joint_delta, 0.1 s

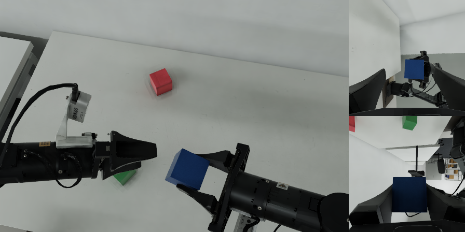R joints 19 76 -51 81 56 77, 243 -22 279, 19 93 -31, -98 19 0, 48. L joints -10 68 -49 -78 58 12, 251 67 293, 33 -88 -34, -1 -36 93, 89. Camera 135 -16 750, 40 8 -91, 20 -98 0

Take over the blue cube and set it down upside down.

R501507493550504491456 L503490494471548500500
